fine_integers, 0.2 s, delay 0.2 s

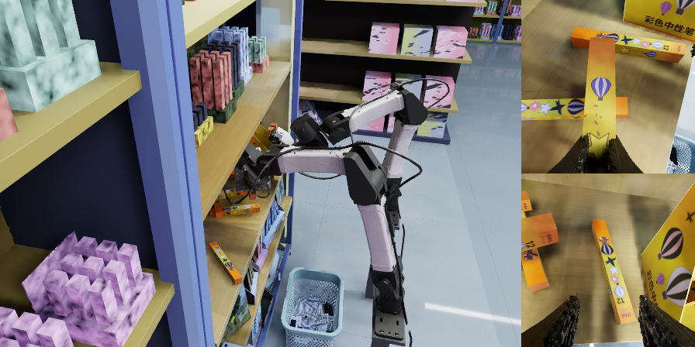R 397 -111 85, 82 -11 -55, -3 -99 15, 46. L 445 8 72, 33 -69 -65, -91 -41 -4, 12. Camera 147 1055 783, 21 -82 -53, -97 -24 0
39673,-11118,8476,26425,656,13969,4613,44454,779,7159,21000,-13915,10030,1231

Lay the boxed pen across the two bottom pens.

40047,-12047,6625,26232,814,13347,4560,44136,1537,4331,21401,-13688,9356,0
